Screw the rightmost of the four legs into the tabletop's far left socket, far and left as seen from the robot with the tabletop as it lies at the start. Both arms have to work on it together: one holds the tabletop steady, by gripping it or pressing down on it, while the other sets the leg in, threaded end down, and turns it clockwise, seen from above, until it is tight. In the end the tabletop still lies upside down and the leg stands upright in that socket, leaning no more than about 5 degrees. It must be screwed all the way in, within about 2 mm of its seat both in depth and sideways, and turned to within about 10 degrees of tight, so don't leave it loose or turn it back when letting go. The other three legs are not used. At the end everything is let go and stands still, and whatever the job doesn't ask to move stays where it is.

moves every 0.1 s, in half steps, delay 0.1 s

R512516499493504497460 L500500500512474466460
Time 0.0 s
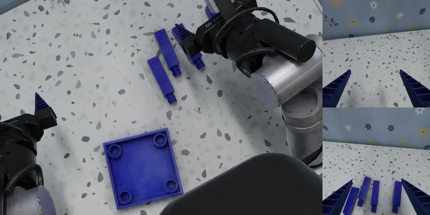C581 R519700334450559563579501562104e578694247 L426700285474559576594499533104e467696187

R524534500488508492460 L500500500523448431460
R530540501486510491460e532494522 L499500502528440422466e522502515
R529540500486512491477e544490528 L500500500527440424485e496500494
R529540498485510489489 L498502499524442425495
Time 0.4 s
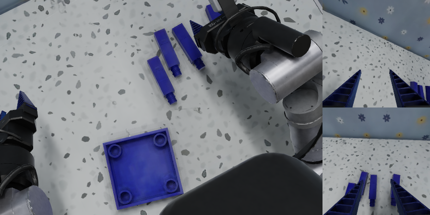C581 R525707334458568561583502555050e581694250 L426700285473559576556445562057e471696190

R526540497485508491500 L500502500527444424500
R529538500486510491500e528490524 L500500500528442422500e499500484
R530540501486512491500e537486529 L499502497525440423500e496500480
R529540500485508491500 L500502500524442425500
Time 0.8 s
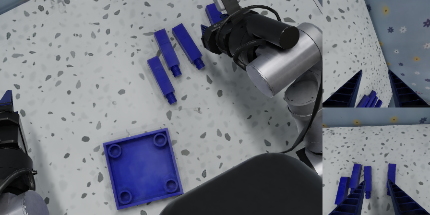C581 R531716334467576556587502548048e586692254 L425700285473559576485419557056e472696188

R528540498485508491500 L502502501527444424500
R530538501486512491500 L500500500528442422500e501500478
R529538500486512491500e521488525 L499502497527440424500e498500477
R517522501491506496500e527486526 L501502498514468460500
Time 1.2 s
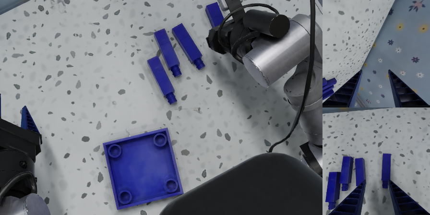C581 R536724333476584549591503541048e588691257 L425700286473559577422440519056e473696186

R515520501492502494500 L501502498512474466500
R516524499492506494500 L500498500516464452500e503500495
R518524500492506494500 L500498500517464455500e498500490
R509514500495504497500e514492513 L500498500508482477500
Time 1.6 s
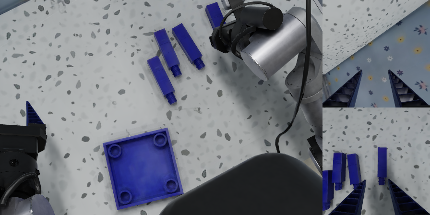C581 R540728333481587544592501539048e591689261 L426700285474559576406466494056e474696184

R506510501496504498500e516490517 L500500500507486481500
R511512501495502496500 L500500500509480476500e499500497
R509512500495502497500 L500498500508482477500e494500493
R508510502496502498500 L500500500506486483500
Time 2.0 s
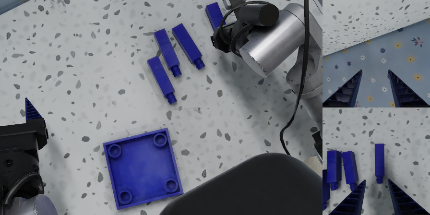C581 R541730333483589542593501537048e592688263 L426701285474559576404481481056e474696183

R509510500496502498500 L500500500507486481500
R509508500496504498500e514490513 L500498500507486481500e492500494
R508508502497504496500e515488516 L500498500507486481500e486500491
R504506502 L500498500505492489500
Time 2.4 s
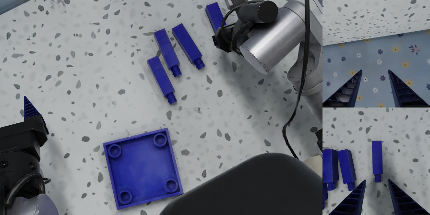C581 R543732333485590540594500534048e593687264 L426701285474559577405497470056e474696183

hold
Le490500493
Le490500493
hold
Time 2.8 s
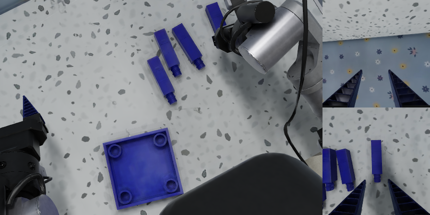C581 R543733333486591540594500534048e594687265 L425701285474559577405498469056e473696182

hold
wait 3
R497528512
R494552522
R494554517
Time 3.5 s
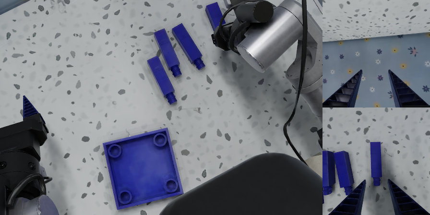C581 R542738336486590541594500534048e593687265 L425700285474558577405498469056e472696182

R493542514498498499500
R492536512
R494530508
R495524506
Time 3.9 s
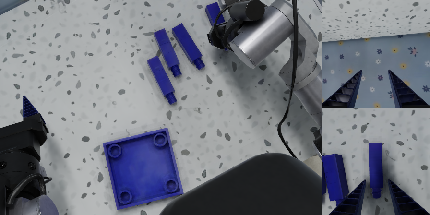C581 R541745339486591540594499535048e591687265 L425700285474558577405498469056e472696182

R496514503
R496512503
R496512505
R496512503
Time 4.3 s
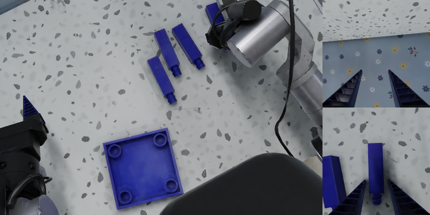C581 R541748340486591540594499535048e590687265 L425700285474558577405498469056e472696182

R496512503
R496512503
R496512503
R496510500
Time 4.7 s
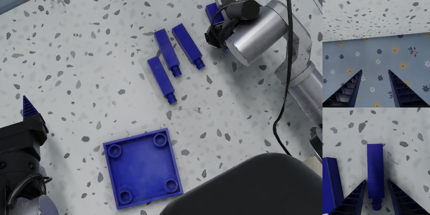C581 R541750341486591540594499535048e590687266 L425700285474558577405498469056e472696182

R496504498
hold
hold
hold
R498500499499498502460
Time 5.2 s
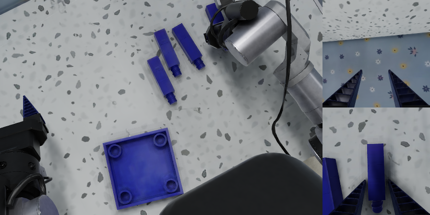C581 R540751341486591540594499535048e589687266 L425700285474558577405498469056e472696182

R498500499499500502460
R500500500500500500467
R502502501500500500472
R502502501500500500472
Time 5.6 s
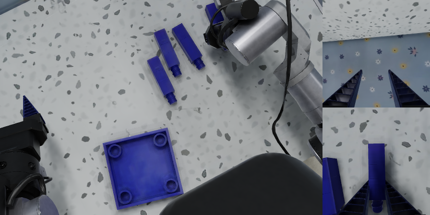C581 R540751341485591540594500535030e590687266 L425700285474558577405498469056e472696182

R501500498500500500472
R499470497502496501490 L513502500493504492500
R497440496503492504490 L527504499488510483500
R497432501505492504490 L526498501492510485500e439492507
R488442483506484507490 L527502499488510483500e428488502
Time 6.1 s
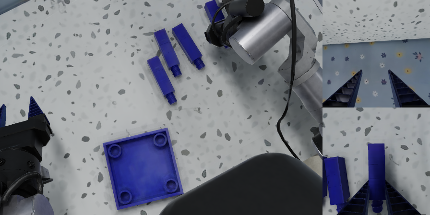C581 R539742340482590540592501539030e592686266 L430701285483564575404506473056e467696185

R475444468506476510490 L534506498483516481500
R483462474505482509490 L522500501491510487500
R476476471506480510490 L522502501490508484500
R466484455509474513490 L538508498484514477500e436478514
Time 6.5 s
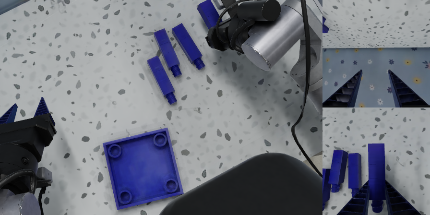C581 R534733334469586540584505553030e597686263 L437702285500573569403517481056e455693187

R459486445509470513490 L538502500482516476500e423472513
R460488444509468513490 L537506497482516476500
R458486443509468513490 L539506501483516474500
R461488442509470513490 L536506499482516476500e455474525
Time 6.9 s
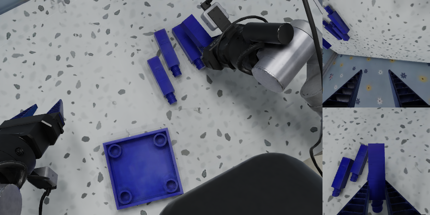C581 R525730323451579537569509572030e603686256 L447703284522579558406533490056e445689192

R460488444508470515490 L536504499482516476500e450470521
R460488444507468514490 L538506500482516476500
R459488445509468513490 L540506499481516474500
R459488445509470513490e514498476 L540504499481516474500e470474526
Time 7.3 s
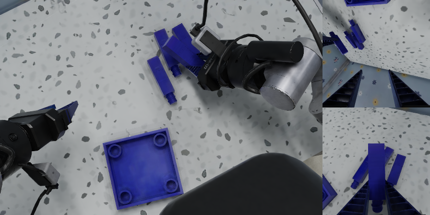C581 R516727312435571529549509587030e607685250 L455704284543579544413549496056e439684198

R459490441507470512490e510498478 L542504500483516474500e467472522
R458486443508470515490 L538506500482514476500
R458486443508470515490 L542506500481516474500
R460490444509470513490 L543504498481518474500e485476533
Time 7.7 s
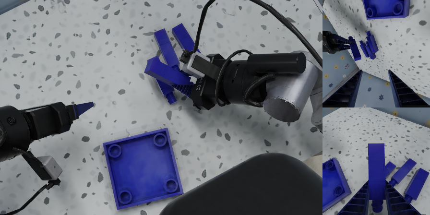C581 R507724300423562517526507596030e610684248 L464704283562573528424565499056e434680203

R478496467504482506490 L524502500489510486500e475476510
R482498472502486505490 L515506501492506489500
R476492467506480510490 L525502499490510484500
R475492464505480509490 L527502499488510483500e488480521
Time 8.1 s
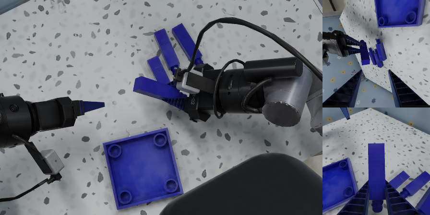C581 R501722292417556507511504599030e611683248 L470705283573567517432574499056e432676207

R488498483503490504490 L515500501493506492500e479476508
R489496486503492504490 L506506501495504496500
R488496483503490504490 L513502501494506493500
R488496483503490504490 L515500501493504492500
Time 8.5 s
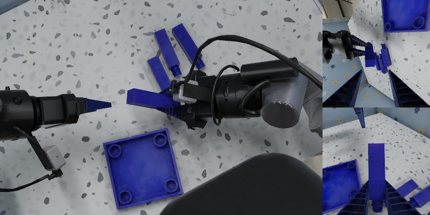C581 R498722288415553501503502600030e611683249 L473705283577563510437578498056e430673210

R491498487503494504490 L513500500496504494500e484480506
R492498489501494503490 L511500501496504494500e479476501
R492498489501494503490 L503504499496502498500
R494498490 L506502501497502496500
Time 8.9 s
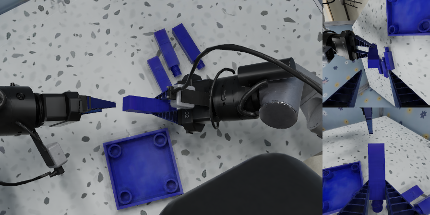C581 R496721285414551498498500600030e611683250 L475705282580560507440580497056e428670211

R494498490501496503490 L506500501498504495500
R492498489501494503490 L509500500498504495500e491484509
R496500494 L506500501e487482505
L497504501
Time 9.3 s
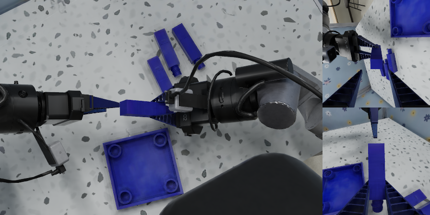C581 R495721284414550496495499600030e610683251 L477705282582557505443582497056e428669212

hold
hold
hold
L522512504498502499500
L540524504
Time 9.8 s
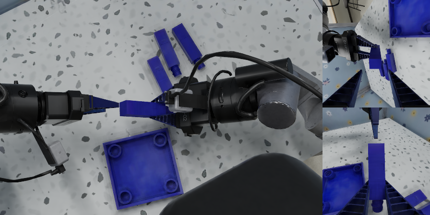C581 R495721284414550496495499600030e610683251 L478706283582557504443582497056e428669213

L538522500
L529520498
L529518500
L527516499e504502502
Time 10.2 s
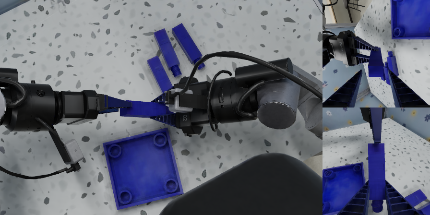C581 R495721284414550496495500600030e610683251 L485711283582557504443582497056e430671213

L518512500e501498503
L512510499
L513508500
L515508501
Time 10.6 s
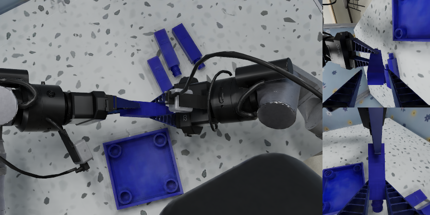C581 R495721284414550496495500600030e610683251 L488713283582557504443582497056e431672213

L513508500
L512508499
L512508497
L510506498
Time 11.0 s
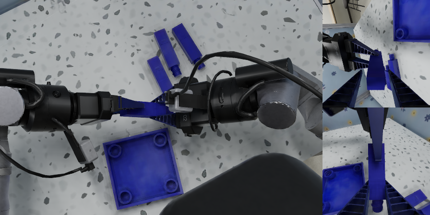C581 R495721284414550496495500600030e610683251 L490714283582557504443582497056e432673213

L507504499
L503502499
hold
hold
L503500499499502502460
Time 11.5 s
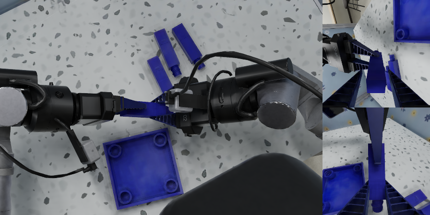C581 R495721284414550496495500600030e610683251 L490714283582557503443582497056e432673213

L503502499499502502460
L502500501500502500460
L502498501501500498471
L503498499500500500471
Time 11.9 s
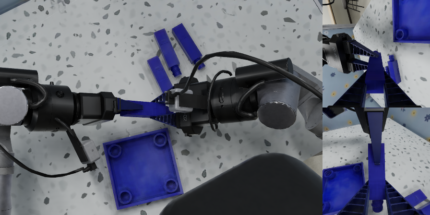C581 R495721284414550496495500600030e610683251 L490715283582558503442582497030e432673213

L503498499500500500471
hold
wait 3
R499500502500500500522
R499500502500500500522
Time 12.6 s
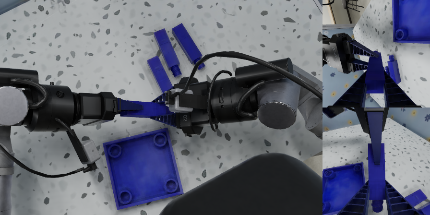C581 R495721283414550496495500600032e610683251 L490715283582558503442582497030e432673213

R500500500500500500517
hold
hold
hold
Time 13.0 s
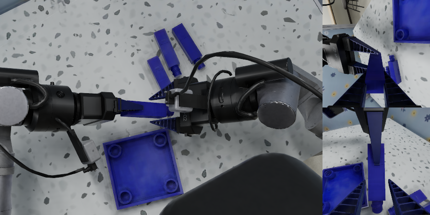C581 R495721284414550496495500600050e612682250 L490714283582558503442582497030e431672213

hold
R524492491 L490502489499502515490
R549486485 L482502478501504531490
R541500464500496500500 L477502474503506537490
R520514443499494502500 L481500475504506535490
R506514454 L486500482502504523490
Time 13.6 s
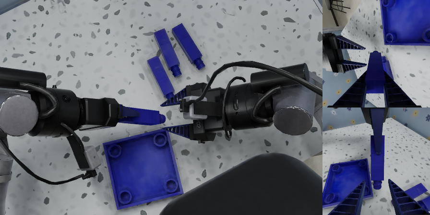C581 R502721276413549494492499600050e617679245 L486715278566575501425566498030e428669211

R500518453499496502500 L488498483502504523490
R493522444e509494480 L479502479501504531490
R495520449498496499500e511492490 L486500482502506523490
R497520450498494499500 L484502482502506523490
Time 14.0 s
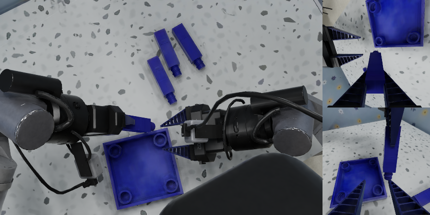C581 R501724266413549491490500599050e619678240 L484715275553585501415553501030e425666211

R494524442499494502500 L477506478501504531490
R495520449 L485502484501504525490
R496522452498498499500e507494499 L486504482501506522490
R493526444500496500500e509492504 L477510478502504529490
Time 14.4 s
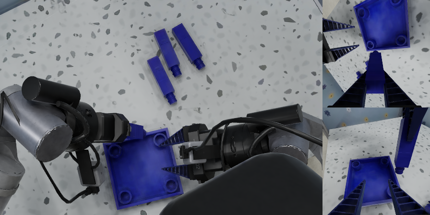C581 R500729256413548489487499599050e619678236 L481716271537593500407537502030e423663213

R495522449497494501500 L482506483501504525490e488470512
R495520454499496502500 L486506482501506522490e488466516
R496522452500496500500 L481506484501504525490
R495522449e502498510 L484506483501504525490
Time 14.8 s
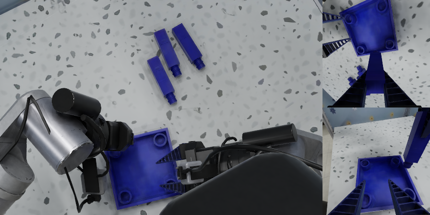C581 R499733245413548485483500599050e620677236 L478718267520598500402520505030e422659216

R497512474e505496527 L489502490500502513490
R499510475500494500500 L494502493499504511490e496478514
R498510477 L490504493500502513490e495474515
R499512478 L489502495503502512490
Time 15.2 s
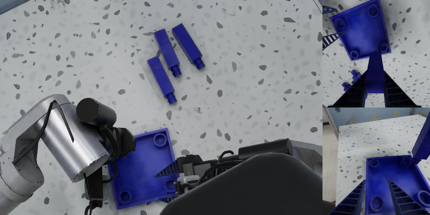C581 R499736240414547484481500598050e620677238 L476719265510599499401510506030e422656218

R498510481 L489502495502502510490
R498508486500498500500e500500518 L489502495500502509490
R499506488e501500525 L493500497500502509490
R501506489 L495500497501502507490e497480512
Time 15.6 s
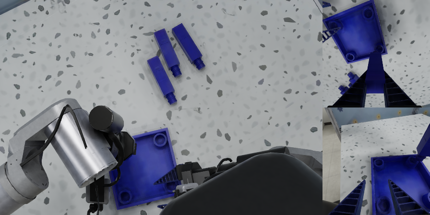C581 R498737236414547483481500598050e620677237 L475719264504600500400504507030e422654220

R499506488 L495500497501500507490e495478511
R498506490 L490500498501500507490
R498504490 L495500497499502506490
R500504496e499500511 L496500500
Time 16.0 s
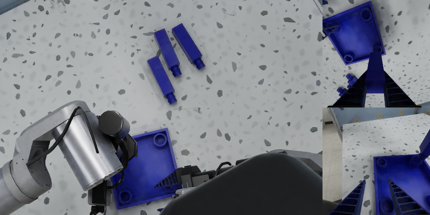C581 R498738234414547483480500598050e620678238 L474719263501600500400501507030e422652221

R500502500e499500515
L495500502
L495500502
L495500502
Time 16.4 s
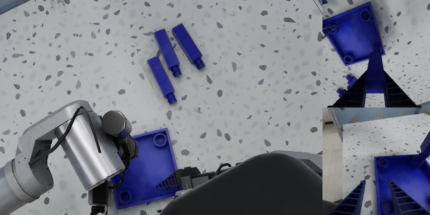C581 R498738234414547483481500598050e619678240 L474719263500600499400500507030e422652222

L496500500
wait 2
R490516498500496500479 L497502501
R481528493499494502479 L496502500
R478528494499494502488 L496502498
R485524495
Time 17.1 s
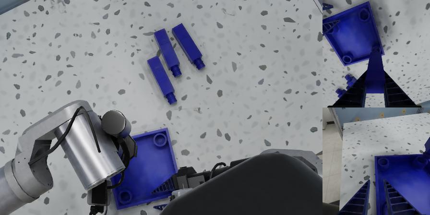C581 R495742233414547480477501597029e617680242 L474720263499600500400500507030e422652222

R487514499 L501502498
R493512497 L501504498
R495512497 L501504498e494488499
R495512497 L501502498e494486499
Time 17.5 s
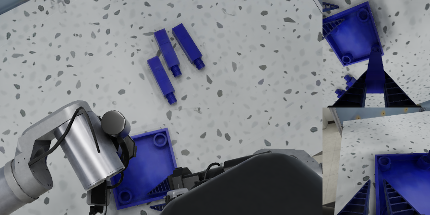C581 R494746233414547479477500597029e614682244 L474720263500600499400500507030e422652222

R494510499500498500500 L498500499
R494510499e491504515
R494510499 L501502498
R497510496
